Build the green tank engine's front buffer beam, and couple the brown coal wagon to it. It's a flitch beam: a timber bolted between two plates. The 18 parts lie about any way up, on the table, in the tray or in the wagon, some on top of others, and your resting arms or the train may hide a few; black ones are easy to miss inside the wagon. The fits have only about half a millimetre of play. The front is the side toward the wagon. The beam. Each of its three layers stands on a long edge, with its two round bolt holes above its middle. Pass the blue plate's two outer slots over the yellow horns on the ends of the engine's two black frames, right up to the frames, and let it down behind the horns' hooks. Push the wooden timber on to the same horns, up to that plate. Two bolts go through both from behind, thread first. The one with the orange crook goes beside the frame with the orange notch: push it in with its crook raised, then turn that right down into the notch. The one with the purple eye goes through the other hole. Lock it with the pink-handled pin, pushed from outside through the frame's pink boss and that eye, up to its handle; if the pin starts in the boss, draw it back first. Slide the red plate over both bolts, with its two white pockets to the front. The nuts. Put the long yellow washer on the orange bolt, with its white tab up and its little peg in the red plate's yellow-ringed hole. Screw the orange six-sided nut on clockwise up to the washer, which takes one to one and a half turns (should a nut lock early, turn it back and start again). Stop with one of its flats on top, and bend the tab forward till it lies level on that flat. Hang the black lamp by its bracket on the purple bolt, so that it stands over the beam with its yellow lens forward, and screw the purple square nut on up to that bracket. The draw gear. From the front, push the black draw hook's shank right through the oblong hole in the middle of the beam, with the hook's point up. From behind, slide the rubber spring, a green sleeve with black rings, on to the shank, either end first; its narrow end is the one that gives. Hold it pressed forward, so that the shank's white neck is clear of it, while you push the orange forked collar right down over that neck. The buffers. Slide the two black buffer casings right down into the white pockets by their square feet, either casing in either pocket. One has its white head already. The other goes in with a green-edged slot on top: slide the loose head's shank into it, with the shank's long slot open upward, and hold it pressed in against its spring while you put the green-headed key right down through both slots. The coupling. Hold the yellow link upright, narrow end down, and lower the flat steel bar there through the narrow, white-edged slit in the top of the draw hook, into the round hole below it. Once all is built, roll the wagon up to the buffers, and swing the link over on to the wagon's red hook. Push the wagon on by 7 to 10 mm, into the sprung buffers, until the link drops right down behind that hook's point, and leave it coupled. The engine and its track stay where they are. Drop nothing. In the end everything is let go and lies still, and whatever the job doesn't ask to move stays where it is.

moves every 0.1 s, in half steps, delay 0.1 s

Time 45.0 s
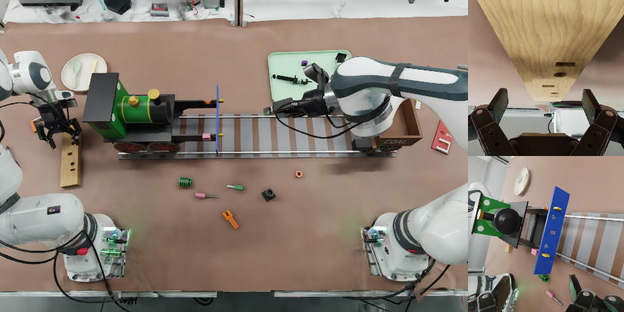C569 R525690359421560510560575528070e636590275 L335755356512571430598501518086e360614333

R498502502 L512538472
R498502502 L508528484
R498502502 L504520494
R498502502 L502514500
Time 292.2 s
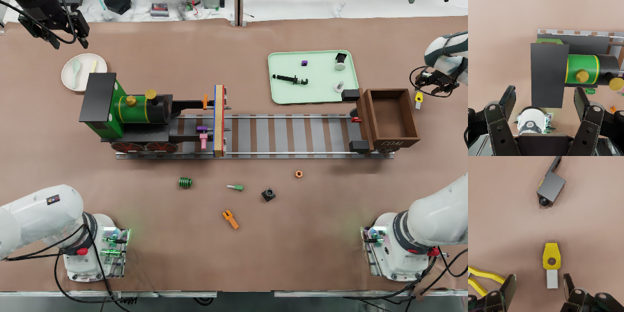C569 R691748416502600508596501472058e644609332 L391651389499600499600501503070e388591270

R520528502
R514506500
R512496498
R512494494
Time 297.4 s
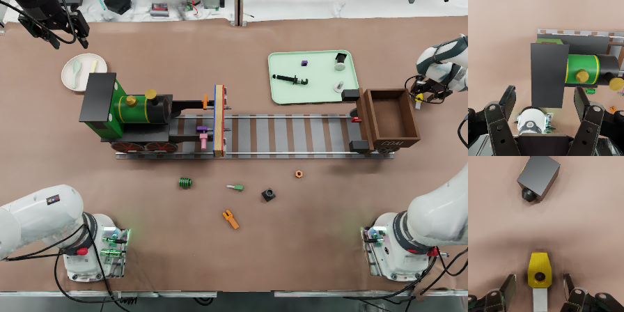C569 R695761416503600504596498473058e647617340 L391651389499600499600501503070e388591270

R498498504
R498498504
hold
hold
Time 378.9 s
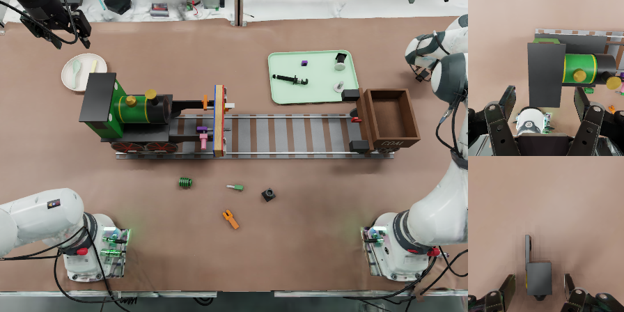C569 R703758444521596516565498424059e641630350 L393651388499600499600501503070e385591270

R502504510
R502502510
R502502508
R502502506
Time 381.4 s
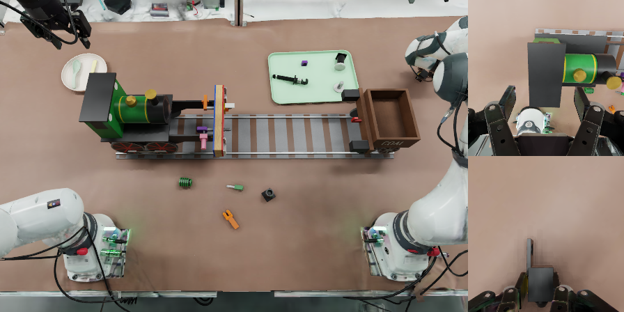C569 R704759446521596518566500425031e642631350 L393651388499600499600501503070e385591270

R498498498498500500469
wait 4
R500478498
R500458498
R500440496
R500426494
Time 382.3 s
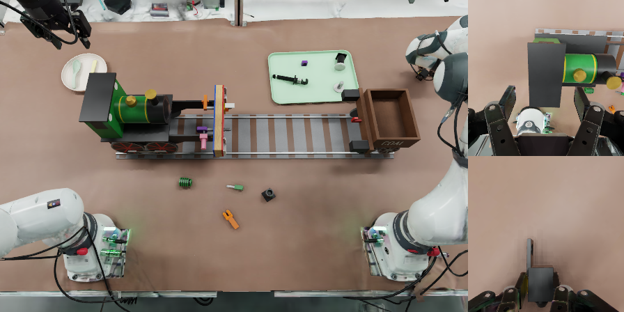C569 R704758446520596518566500425031e642631350 L393651388499600499600501503070e385591270

R500422490
R498422486
R498446484
R498470480
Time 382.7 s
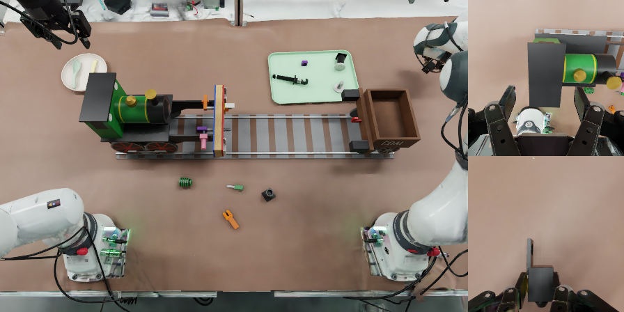C569 R704746448520596519566501425031e642626347 L393651388499600499600501503070e385591270

R498490478
R498500478
R498502478
R498500480
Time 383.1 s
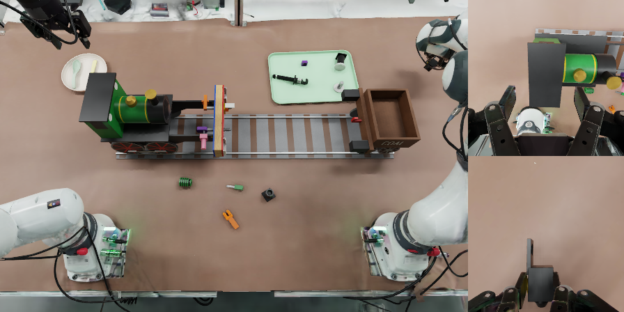C569 R704744448519596519566501425031e642624346 L393651388499600499600501503070e385591270

R500498482
R500498482
R500498482
R500498482
R500498482
R500498482
R498498484
R498496488
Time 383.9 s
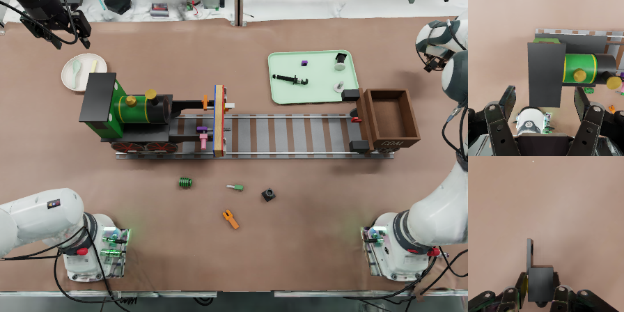C569 R704744447520596518566500425031e641624346 L393651388499600499600501503070e385591270

R498494494
R498494498
hold
hold
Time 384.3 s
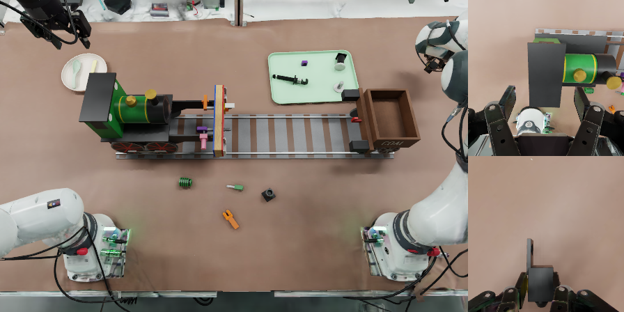C569 R704744446521596517567499425031e640623345 L393651388499600499600501503070e385591270

hold
hold
R460476502494486498490
R420452501488470496490
R382430501482456496490
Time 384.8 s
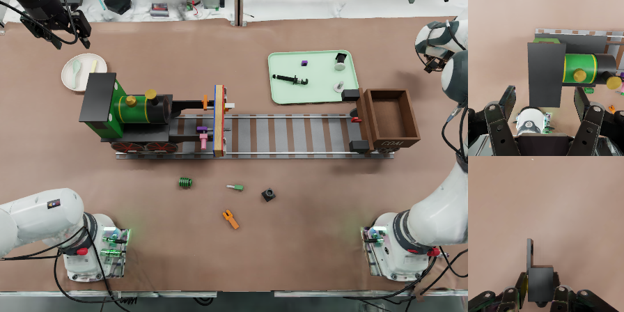C569 R703743446521596517567498426031e640623345 L393651388499600499600501503070e385591270

R362418499480448496490
R358418491478442496490
R362426483476440494490
R366438477474438492490
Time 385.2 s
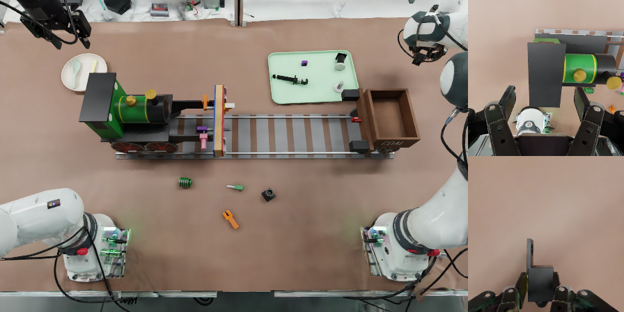C569 R684733447521597512581489443031e633616339 L393651388499600499600501503070e385591270

R366446477474436490490
R366452475474434488490
R364454473474432488490
R362454467474430488490
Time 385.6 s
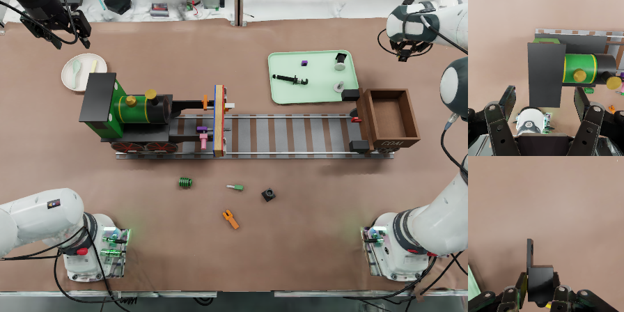C569 R661723443525597505594477476031e627610332 L393651388499600499600501503070e385591270

R360454465474430486490
R362454461474428486490
R362454457474426484490
R362456453474422482490
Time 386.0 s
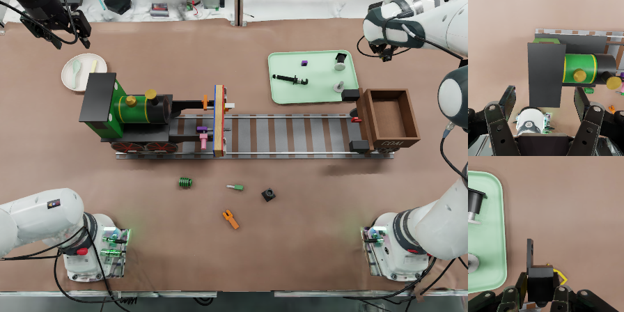C569 R642717438532595502595468507031e622606326 L393651388499600499600501503070e385591270

R364456449472420480490
R364458445472420478490
R364460445472418476490
R367462443474416474490
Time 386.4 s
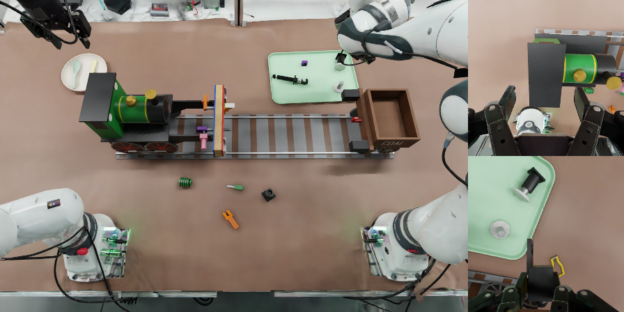C569 R619709429544590504577460550031e617603319 L393651388499600499600501503070e385591270

R367464441474414470490
R369468441476412468490
R369470439476412466490
R373476441478414466490
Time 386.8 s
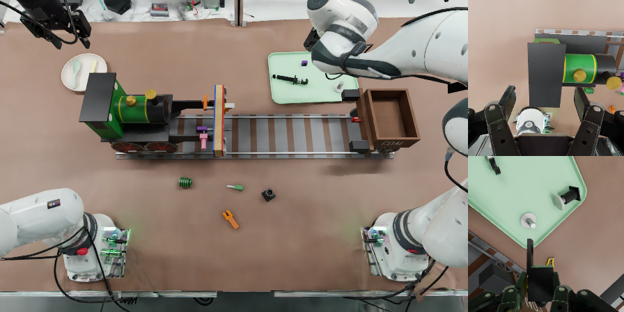C569 R598704420555582515542457580031e613601312 L393651388499600499600501503070e385591270

R377478441480416464490
R379482443484418462490
R381486443486420462490
R381490443488422462490
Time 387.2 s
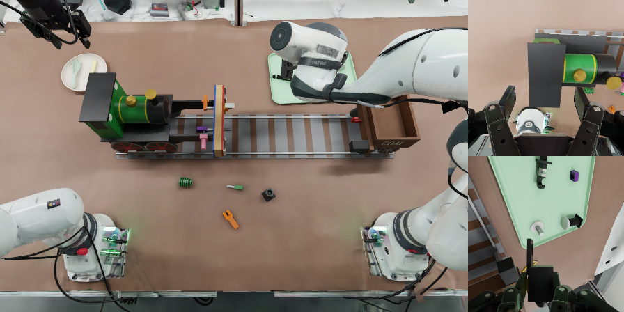C569 R579701411560572535497459591031e610599306 L393651388499600499600501503070e385591270

R381492443490424460490
R381496441492426460490
R379498439494428460490
R377504437496430460490
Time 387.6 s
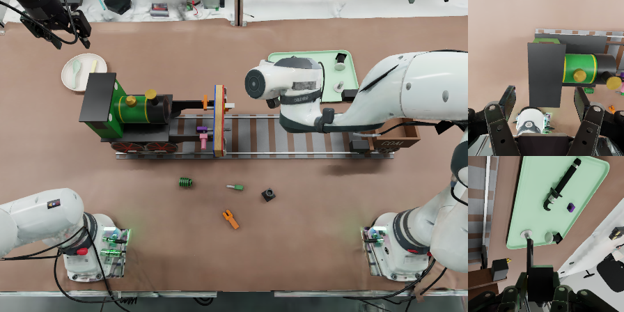C569 R560700402556561556455465582031e607599301 L393651388499600499600501503070e385591270

R377508435500430460490
R375514431504432460490
R373520429506434458490
R371528423508438460490
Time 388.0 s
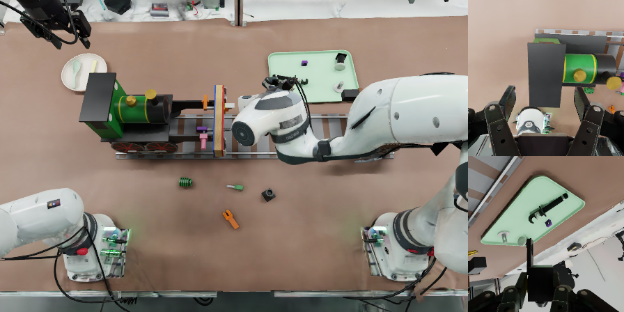C569 R542699391542549576424474559031e603599296 L393651388499600499600501503070e385591270

R369536421510440460490
R373548419512442462490
R375558417512446464490
R383568415514450466490
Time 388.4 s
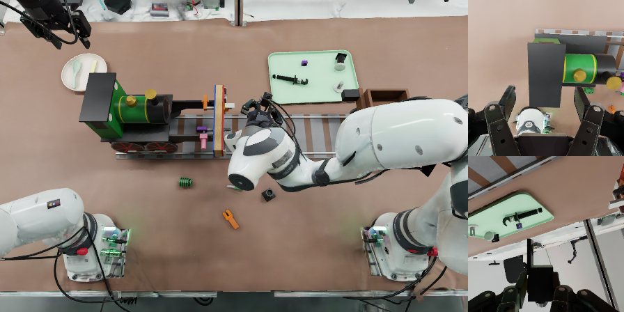C569 R523702378522537590406484529031e598601293 L393651388499600499600501503070e385591270

R385576413516452468490
R393568429514462472490
R400560445510472478490
R410542471504486486490
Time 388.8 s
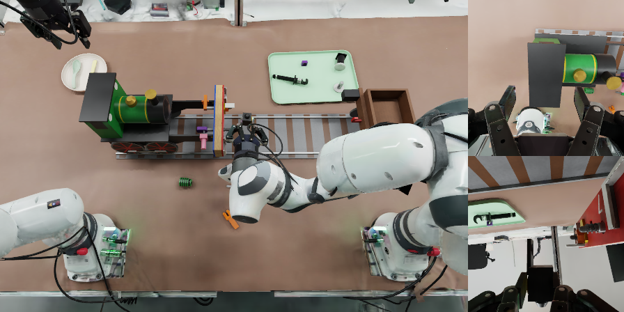C569 R509709366504528596400494505031e591605290 L393651388499600499600501503070e385591270

R414528493502494492490
R434520505500500492490
R454518510498502492490
R472520508498502492490
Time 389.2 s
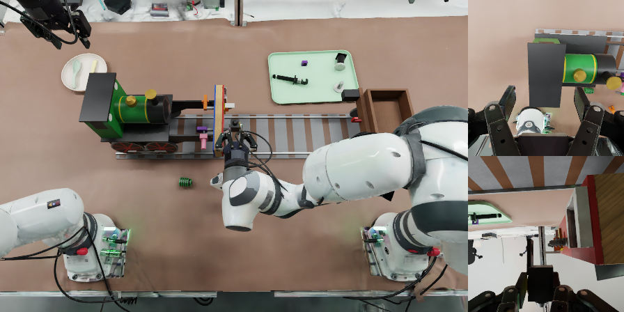C569 R499712362497524597400497498031e585610289 L393651388499600499600501503070e385591270

R480520506498502492490
R484520504498502492490
R484520504498502492490
R484520504498502492490
R484520504498502492490
R484520504498502492490
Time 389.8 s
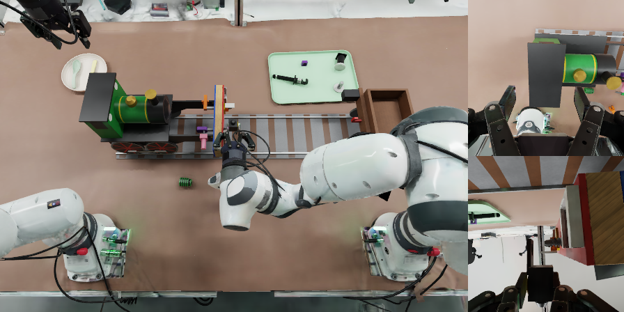C569 R497712362497524597400497498031e584611289 L393651388499600499600501503070e385591270

R486520504498502494490
R490518504496502496490
R496512502
R502506502
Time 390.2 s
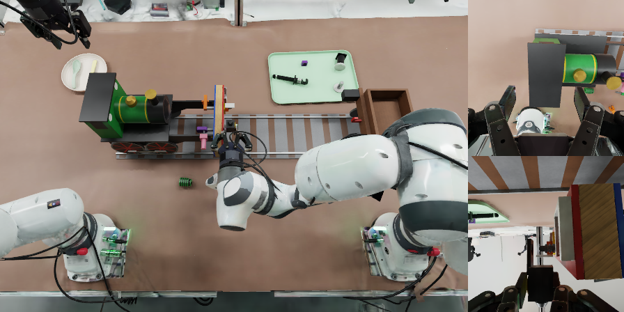C569 R495713362498524597400500498031e582613290 L393651388499600499600501503070e385591270

R504502502
R506502502
R506502502
R506502502
R506502502
R506502502
R506502502
